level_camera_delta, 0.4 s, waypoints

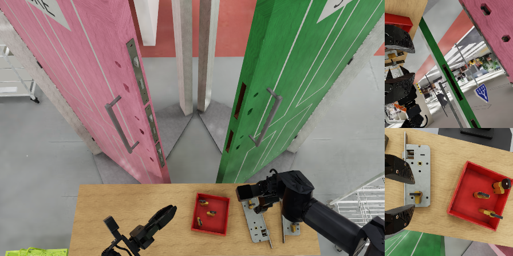R 234 1204 267, -16 99 -3, -21 0 98, 41. L -75 1095 225, 70 13 70, 42 -87 -25, 42. Camera 1148, 0 90 44, 100 0 0

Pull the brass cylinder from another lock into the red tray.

R501523501500500500491 L500500500500500500501
